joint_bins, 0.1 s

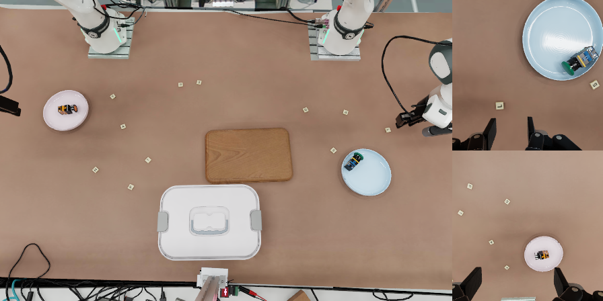R joints 8 3 -10 -94 -2 90 0, 540 -553 420, -13 -4 -99, -3 -100 4, 89. L joints 19 0 -1 -140 -2 137 9, 451 663 166, -2 -2 -100, 17 -98 2, 42. Camera 845 54 1082, -30 -2 -95, -2 100 -1

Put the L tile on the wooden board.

128 128 128 128 128 128 128 255 129 133 129 125 128 136 129 106
